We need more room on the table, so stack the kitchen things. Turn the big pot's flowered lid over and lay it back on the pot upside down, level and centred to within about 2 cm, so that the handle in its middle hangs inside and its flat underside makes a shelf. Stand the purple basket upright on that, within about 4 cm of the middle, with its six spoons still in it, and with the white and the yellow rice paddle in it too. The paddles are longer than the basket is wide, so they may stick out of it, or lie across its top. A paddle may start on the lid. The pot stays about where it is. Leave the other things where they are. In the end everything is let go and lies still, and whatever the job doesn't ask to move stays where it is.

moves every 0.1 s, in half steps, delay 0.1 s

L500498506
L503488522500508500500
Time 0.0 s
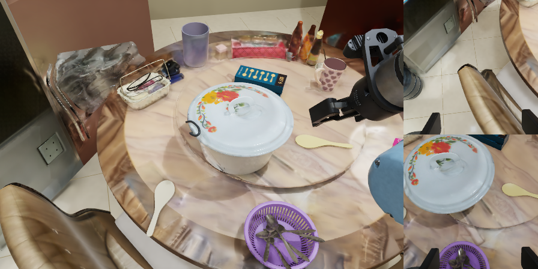C548 R564611359489588547598502518088 L386610325490587549598500520087

L508476550500516498500
L516464579498526498500
L529462609498534496500
L542462634498540496500
L560468661498546494500
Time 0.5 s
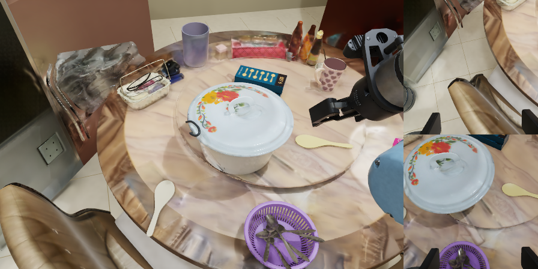C548 R564611359489588547598502518088 L391602347504587548600498496087

L585480684496550494500
L616496701496554496500
L654516709494556496500
L690538711494558496500
L724560700494558496500
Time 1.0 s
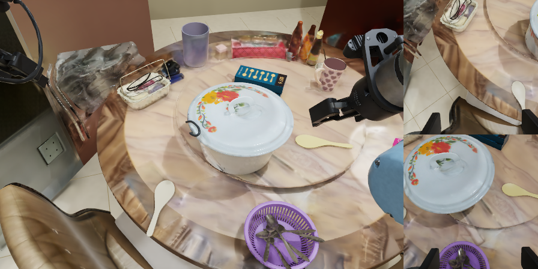C548 R564611359489588547598502518088 L418603388523589540591494459087

L654548623496538496500
L673558606496536498500
L707576600496540498500
L686568587496536498500
L687576565496534498500
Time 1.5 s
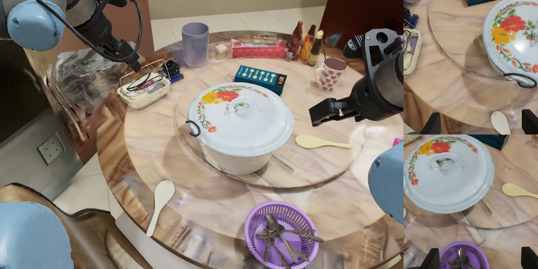C548 R564611359489588547598502518088 L464620416537590525572490431087

L707588550496534498500
L688578541498530498500
L667576522498526498500
L667578510496526500500
L710598504496532500500
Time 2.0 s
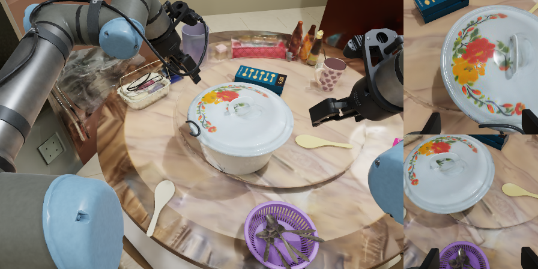C548 R564611359489588547598502518088 L507639423542590513553487416087

L658578493496524500500
L598550491498514500500
L544520498500508500500
L510506500
hold
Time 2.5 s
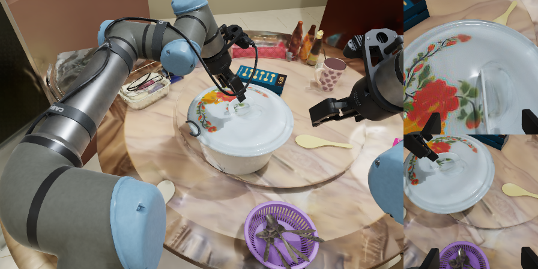C548 R564611359489588547598502518088 L524647422543590508546486412087

hold
hold
R500500500502480490500 L508506498500500498460
R500500500505460478500 L514510495500500498460
R500500500508430462500 L520514495500500500460
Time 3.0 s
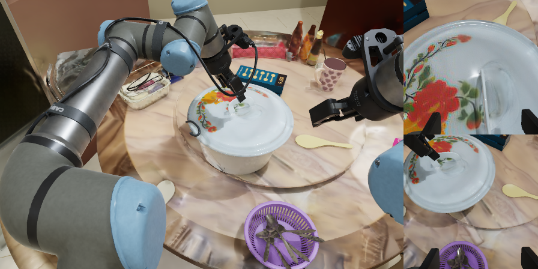C548 R564611359490588547594494533088 L525648421543590508545486412063

R500498500512416455500 L520510493500500500467
R500498500512402447500 L518516497500500500483
R500498500513398445500 L514522499500500500491
R500500500511402445500 L514522501
R500500500512408451500 L512526501
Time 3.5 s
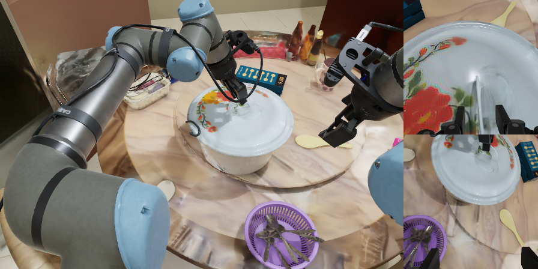C548 R564611359489587547545462581088 L528652421543590508546486412037

R500500500510422457500 L510520502
R500498500508432464500 L508516502
R498494504507446472467 L506510500500500500462
R498490506505454476467 L506508500500500500462
R495480512505460478469 L504506500500500500463
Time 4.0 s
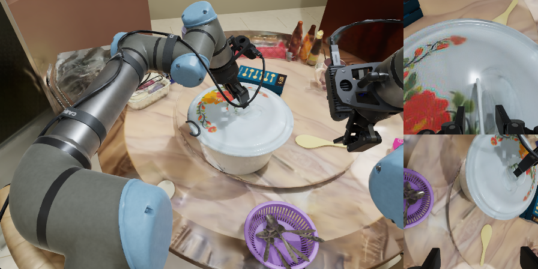C548 R564610359489588547488452587069 L530655421543590508546486412021

R495476512505460478486 L502504500500500500479
R493474514505460478500 L500502500500500500494
R495474514505458478500 L500502500500500500494
R495474514505460478500 L500496500500500500494
R495474514505460478500 L500492498
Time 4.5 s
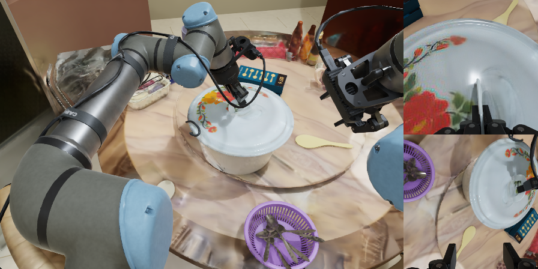C548 R563605362489588547453454575055 L530655421543590508546486412006

R495474514505460480500 L500482498
R493474514505458480500 L500472500
R493476514505460480500 L502462502
R493474516505460478500 L502464502
R495474516505460478500 L500466500
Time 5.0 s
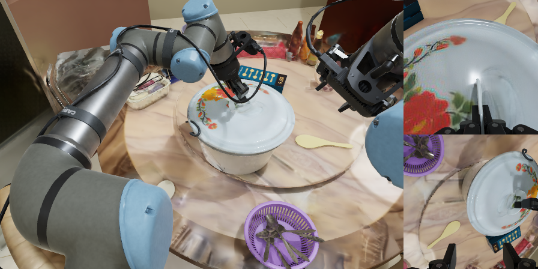C548 R561599365489587547425461554055 L530650421543590508546486412006

R495474514505460478500 L500468500
R495474514505460478500 L500468500
R493474514505460478500 L502466502
R496482510503472486500 L500476500
R498490504502486492500 L500484500
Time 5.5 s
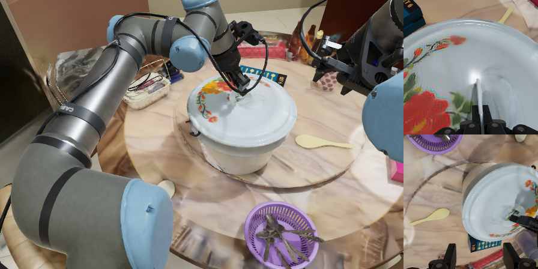C548 R560594369489587547407474527055 L530643421543590508546486412006

L500492500
R498496502500496498500 L502490502
R500496502500496498500 L502490502
R498496504500494498500 L500492500
R498496502 L500492500
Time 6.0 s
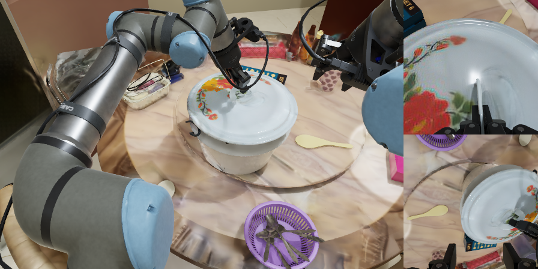C548 R560593369489588547406476524055 L530642421543590508546486412006

R498496502502496498500 L500492500
R498494502502496498500 L500490500
R500494502 L500492500
R500496502500496498500 L500492500
L502492500
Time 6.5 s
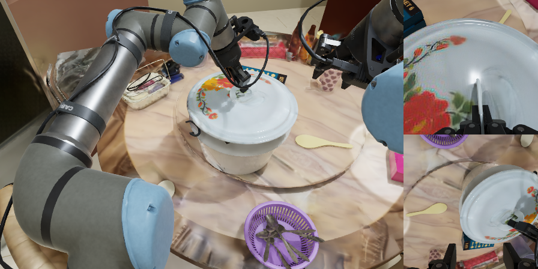C548 R560593369489588547405477521055 L530641421543590508546486412006

hold
L500496500
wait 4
R498496502498498500500
R490488508494496502500
R483474517486492503500
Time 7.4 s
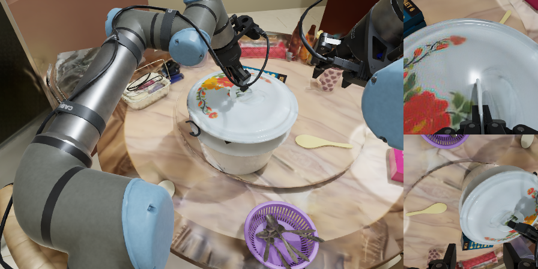C548 R559592370488588546405477520055 L530640421543590508546486412006

R473462527478490507500
R470454537474486509500
R468450546471484513500
R470450551471484517500
R473452557471486521500
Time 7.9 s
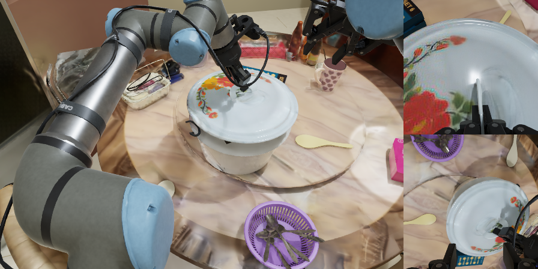C548 R553582378477594526405473515055 L530640421543590508546486412006

R479458559475488523500
R485464557477490521500
R490470551483492521500
R494478542487494517500
R499488526493496512500
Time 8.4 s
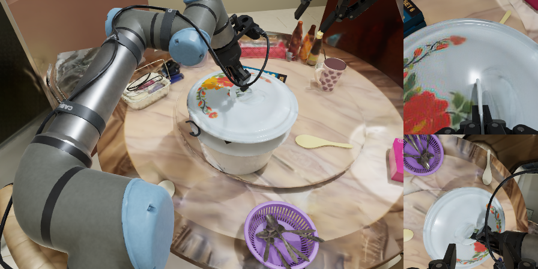C548 R550573390460591508410459513055 L530640421543590508546486412006

R501496512496498504500
hold
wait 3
L502500502500498498494
L502496504498492496494
L504492508498486490494
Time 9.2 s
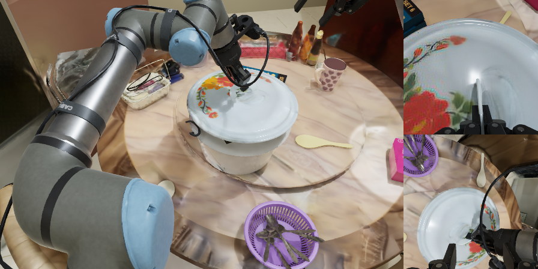C548 R550573392458591506410458513055 L530640422544589509547486413006

L503488512495478484494
L505484514495472478494
L505480514493466472494
L505476512490464468494
L502470510488462465494
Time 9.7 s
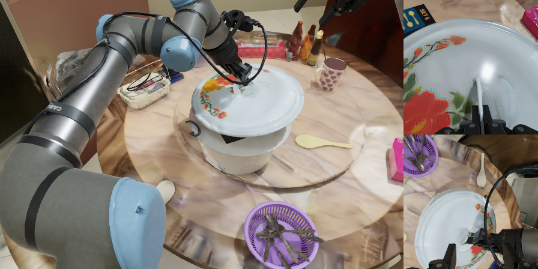C548 R550573392458591506410458513055 L531636424556581516561473426006

L498464504486462463494
L496462498482460459494
L491458488480462455494
L491458480478464453494
L487456471478468455494
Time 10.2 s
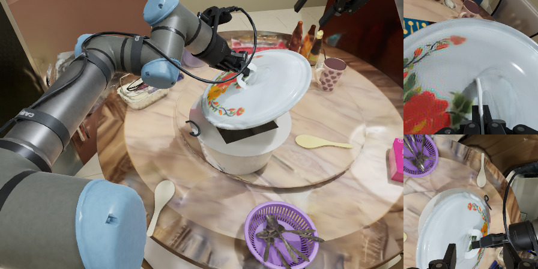C548 R550573392458591506410458513055 L530626423575560527565440454006

L486456463474472455494
L482458455474476455494
L481460447474480457494
L479462441474484461494
L481466437474488463494
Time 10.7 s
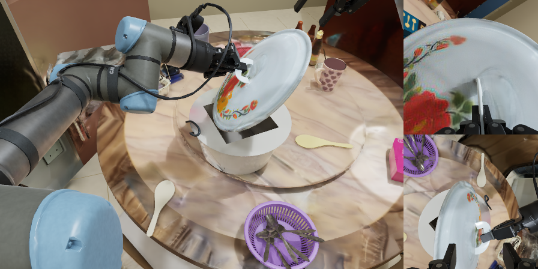C548 R550573392458591506410458513055 L526616412587539531546414479006

L481470437476492467494
L483476439479494471494
L485480445481496477494
L488486453483498481494
L490492462489500486494
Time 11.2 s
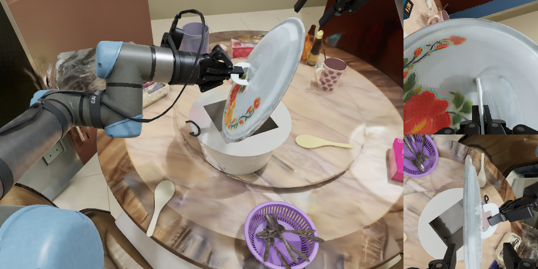C548 R550573392458591506410458513055 L523611399592526529529404494006

L493496476494500490494
L498500490
hold
hold
hold
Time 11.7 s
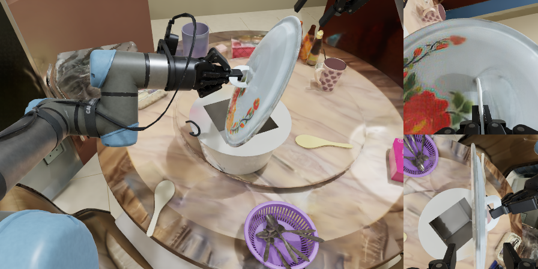C548 R550573392458591506410458513055 L522610397593523529526403496006

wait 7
R490516504
R470552507
R452586508
R456580502
R476542499
R494510498
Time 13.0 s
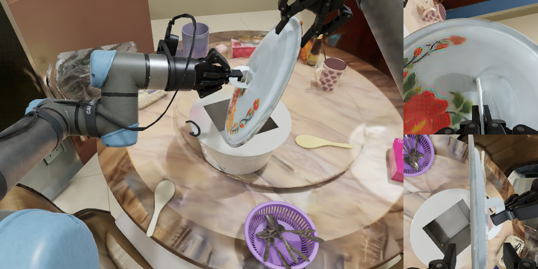C548 R542587393458591506410458513055 L522610397593523529526403496006

hold
hold
hold
R500498500500500500460
R500498500500500500460
R500498500500500500460
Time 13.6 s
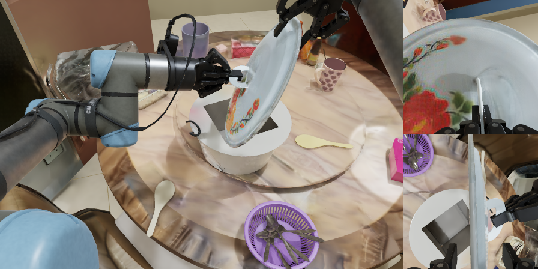C548 R542586393458591506410458513036 L522610397593523529526403496006

R500500500500500500464
R500500500500500500478
R500500500500500500478
R500500500500500500478
hold
L498498500500500500540
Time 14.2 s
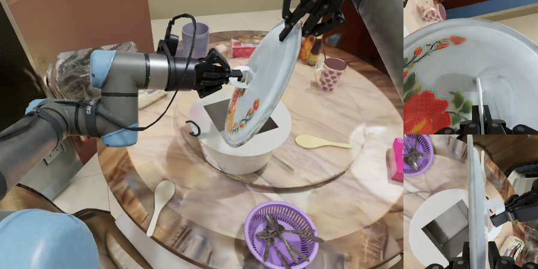C548 R542586393458591506410458513022 L522610397593523529526403496006

L498498500500500500540
L498498500500500500540
L500498500500500500532
L500498500500500500520
L500498500500500500507
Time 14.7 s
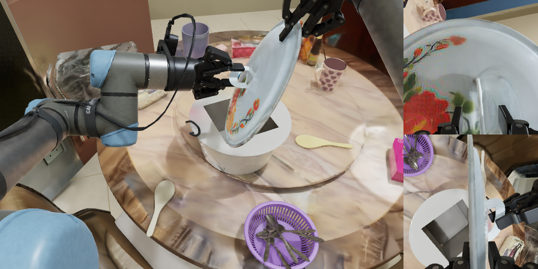C548 R542586393458591506410458513022 L522610397593523529526403496049

hold
hold
L480492501500496500500
L428474505500488500500
L354452505500474500500
L286434496500462500500
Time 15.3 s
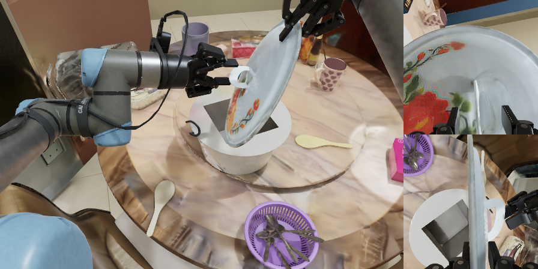C548 R542586393458591506410458513022 L511606398591523535526403498050

L242426474500450500500
L223430449500444500500
L228444423500440500500
L249462402500440500500
L283480390500440500500
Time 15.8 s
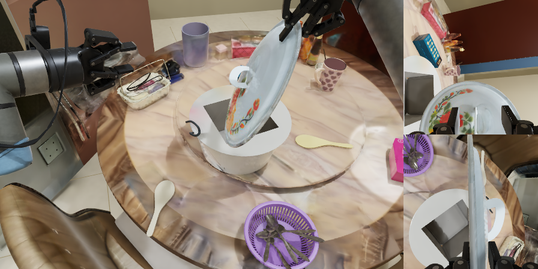C548 R542586393458591506410458513022 L452591385567523570524403509050

L321496392500446500500
L361510404500452500500
L400516427500464500500
L442514453500476498500
L473510481498490498500
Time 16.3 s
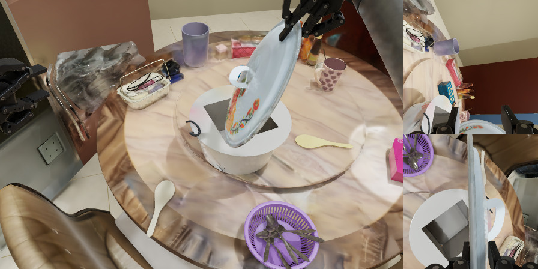C548 R542586393458591506410458513022 L421592366540523589520403516050

L494504496
hold
hold
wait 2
R502500500497500484490
R504500500494500468490
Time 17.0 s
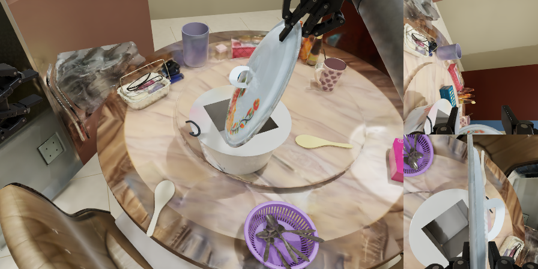C548 R542586393463593505408462513022 L421593365539524589519403517050

R504500500494500454490
R504502500494500454490
R504502500494500454490
R504500500492500454490
R502500500493528470490
